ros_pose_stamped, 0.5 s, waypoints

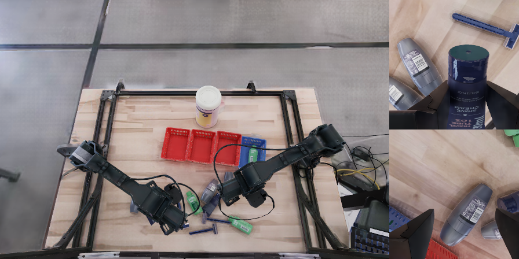R -132 -165 103, 1 1 -100, -55 84 0, 56. L -214 136 124, 0 0 -100, -83 -55 0, 29. Camera -302 3 1050, 41 1 -91, 0 -100 -1
right_pose: {position: {x: -0.1317, y: -0.1645, z: 0.1032}, orientation: {x: -0.287, y: 0.958, z: 0.001, w: 0.007}}
right_gripper: {position: 0.0563}
left_pose: {position: {x: -0.2139, y: 0.1355, z: 0.1244}, orientation: {x: -0.882, y: 0.472, z: 0.000, w: 0.001}}
left_gripper: {position: 0.0291}

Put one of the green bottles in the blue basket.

right_pose: {position: {x: -0.2662, y: -0.1745, z: 0.0770}, orientation: {x: -0.503, y: 0.864, z: -0.001, w: 0.006}}
right_gripper: {position: 0.0572}
left_pose: {position: {x: -0.2138, y: 0.1356, z: 0.1242}, orientation: {x: -0.882, y: 0.472, z: 0.000, w: 0.001}}
left_gripper: {position: 0.0179}
